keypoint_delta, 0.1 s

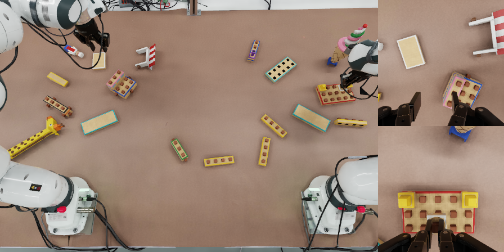R 687 950 549, -1 100 -1, 99 1 15, 13. L -395 836 668, 0 100 -1, 98 0 -18, 50. Camera 1038, -1 94 35, 100 1 0

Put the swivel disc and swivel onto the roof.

R500512497515500506489499502 L500500500496500501504500499
